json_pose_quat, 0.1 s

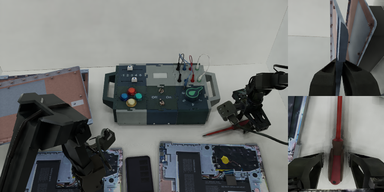R 395 -345 20, -2 1 -100, 97 25 -2, 43. L 362 228 135, 90 44 1, 1 -1 -100, 2. Camera -106 23 827, 62 -4 -78, -7 -100 0
{"right": {"position": [0.395, -0.345, 0.020], "rotation": [0.010, -0.612, -0.790, 0.003], "gripper": 0.043}, "left": {"position": [0.362, 0.228, 0.135], "rotation": [0.598, -0.600, 0.369, -0.381], "gripper": 0.002}}

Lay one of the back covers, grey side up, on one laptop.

{"right": {"position": [0.402, -0.347, 0.037], "rotation": [0.003, -0.615, -0.788, -0.002], "gripper": 0.044}, "left": {"position": [0.358, 0.216, 0.161], "rotation": [0.585, -0.588, 0.389, -0.400], "gripper": 0.000}}
